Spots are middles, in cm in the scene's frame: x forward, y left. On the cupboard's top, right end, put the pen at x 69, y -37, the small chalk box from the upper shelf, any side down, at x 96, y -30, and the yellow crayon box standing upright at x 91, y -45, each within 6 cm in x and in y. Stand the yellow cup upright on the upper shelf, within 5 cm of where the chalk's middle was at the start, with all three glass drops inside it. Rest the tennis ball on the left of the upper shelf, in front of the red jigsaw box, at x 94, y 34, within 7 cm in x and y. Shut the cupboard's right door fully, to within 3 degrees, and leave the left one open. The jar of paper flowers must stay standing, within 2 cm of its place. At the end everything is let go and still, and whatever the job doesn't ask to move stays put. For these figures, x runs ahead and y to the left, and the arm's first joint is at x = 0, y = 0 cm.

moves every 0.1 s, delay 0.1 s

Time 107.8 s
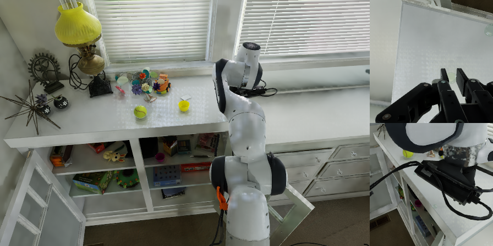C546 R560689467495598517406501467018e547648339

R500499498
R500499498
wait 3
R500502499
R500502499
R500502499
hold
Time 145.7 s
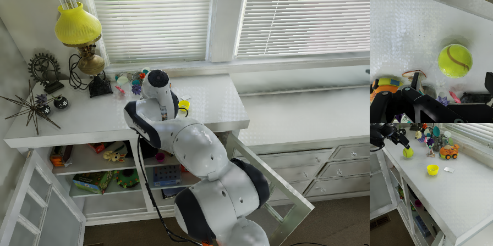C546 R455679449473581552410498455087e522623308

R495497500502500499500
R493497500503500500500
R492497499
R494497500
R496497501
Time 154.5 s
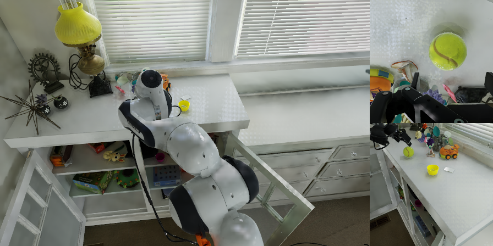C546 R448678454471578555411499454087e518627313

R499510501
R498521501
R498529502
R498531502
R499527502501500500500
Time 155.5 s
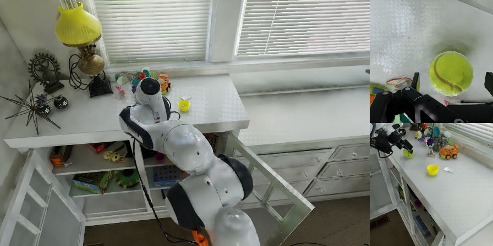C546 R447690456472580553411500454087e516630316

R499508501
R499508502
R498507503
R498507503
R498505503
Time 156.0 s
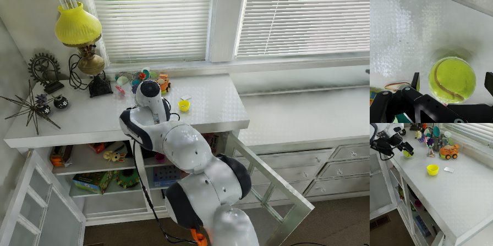C546 R446693457472580553411500454087e516631317

R498503503
R498500502
R499499502
R499499502502500501460
R499499502502500501460
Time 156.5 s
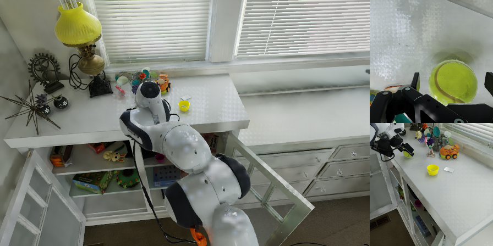C546 R446694457472580553411500454086e515631317

R499500501502500501460
R499501500501500500460
R500502499500500500460
R500502498500500500460
R500502498500500500460
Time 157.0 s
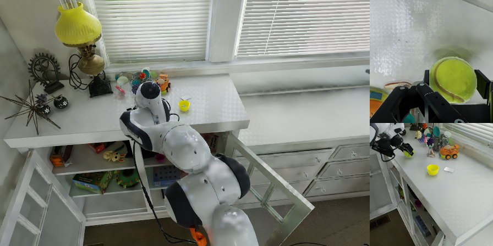C546 R446694458472579554411500454061e515631317

R500502498500500500460
R500502498
R500502498
R500502498
R500502498
R500502498
R500501498
R500501498
R500501498
R500501498
R500501498
R501501498
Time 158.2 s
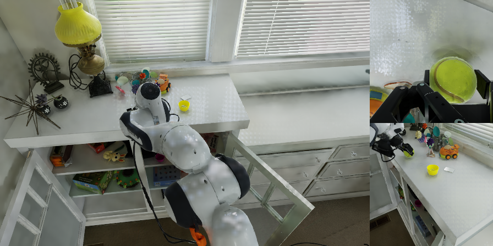C546 R446694458472578555411500454061e515631317

R501501498
R501501498
R501501498
R501501498
R501501498
R500501498
R500501498499500500514
R500501498499500500509
R500501498499500500509
R500498499
R500491503
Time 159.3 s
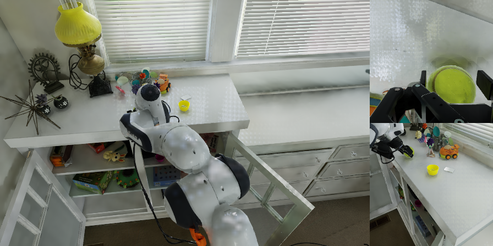C546 R446697456472580553411500454070e515631317

R501488504
R501490504
R501493504
R501498504
R500500504
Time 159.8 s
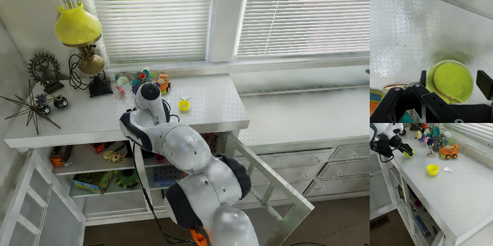C546 R446694456471579554411499454070e515630316

R500501504
R501500501
R502498498
R501498498
R501498498
R501499498
R501499498
R501499498500500499460
R501499498500500499460
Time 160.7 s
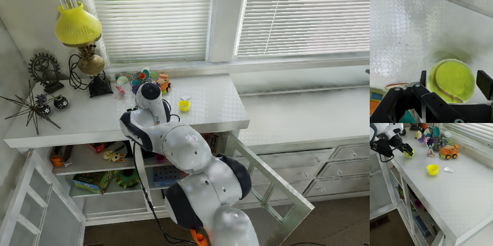C546 R446694457471579554411499454068e516630316

R501500498500500499460
R501500498501500499460
R501500498501500499460
R501500498501500499460
hold
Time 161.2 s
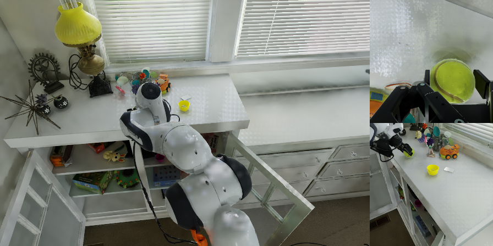C546 R446693456471579554411499454061e516630316

hold
hold
hold
R501489499
R501478498
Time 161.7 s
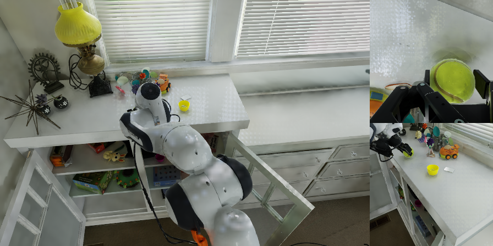C546 R447693456472579554411501454060e516629315

R502468497
R502462495
R502466495
R501472497
R499483500
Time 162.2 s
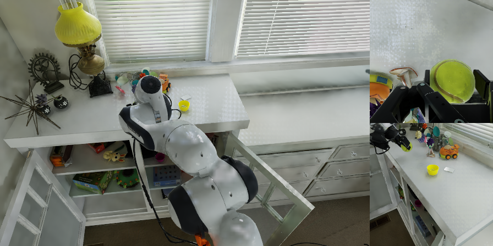C546 R448682454472578555412501453060e518627312

R498492503
R497498504
R497499505
R497499505
R497499505
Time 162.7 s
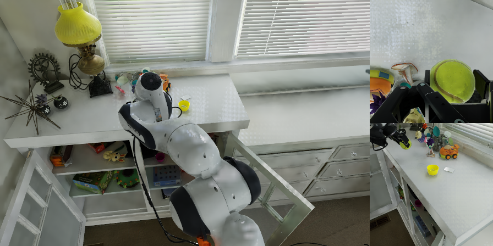C546 R448679453472578555412501453060e519625311

R496499505
R496500506
R497501506
R498502505
R499502503
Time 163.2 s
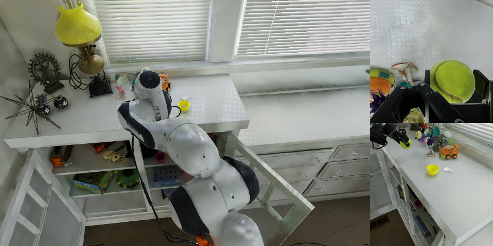C546 R448679453472579555411500454060e518626312

hold
hold
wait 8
R495502486499498501490
R490504474498497501490
R485508460497495501490
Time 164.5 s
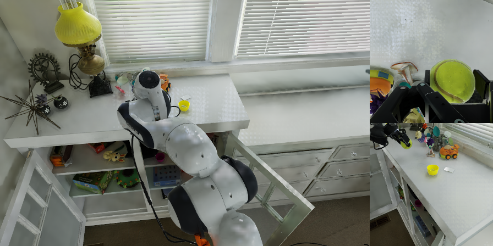C546 R447680454472579555411501454060e518626312

R483509450497494501490
R483509446497494501490
R489507456498496501490
R490509457499496501490
R489512457499496501490
